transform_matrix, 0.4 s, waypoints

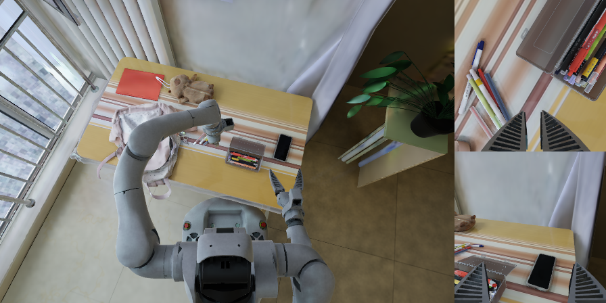R 335 -265 198, 93 -1 -38, 0 -100 1, 119. L 522 44 77, 2 -4 -100, -96 -28 -1, 21. Camera 52 2 1277, 33 -1 -94, -1 -100 1
right matrix: 0.377 -0.004 0.926 0.335 0.005 -1.000 -0.006 -0.265 0.926 0.007 -0.377 0.198; gripper: 0.119
left matrix: 0.279 -0.960 0.024 0.522 -0.959 -0.280 -0.038 0.044 0.043 -0.013 -0.999 0.077; gripper: 0.021

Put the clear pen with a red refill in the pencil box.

left matrix: 0.686 -0.726 0.051 0.576 -0.724 -0.688 -0.048 0.109 0.070 -0.004 -0.998 0.063; gripper: 0.022
